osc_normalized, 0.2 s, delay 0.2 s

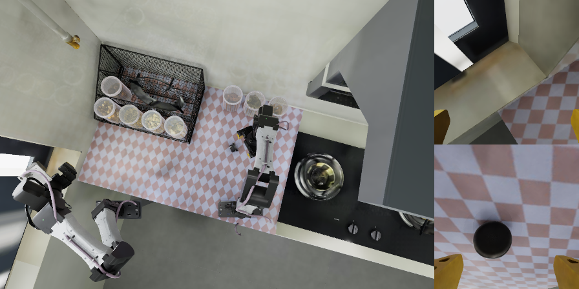R 284 -301 59, -17 30 -94, -89 -45 2, 71. L 157 441 203, 50 49 -71, 64 -76 -7, 94. Camera 149 -195 1113, 13 2 -99, -1 -100 -2

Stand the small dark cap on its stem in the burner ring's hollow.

[0.014, 0.023, -0.001, 0.018, 0.013, -0.010, -0.52, 0.000, 0.000, 0.000, 0.000, 0.000, 0.000, -1.00]
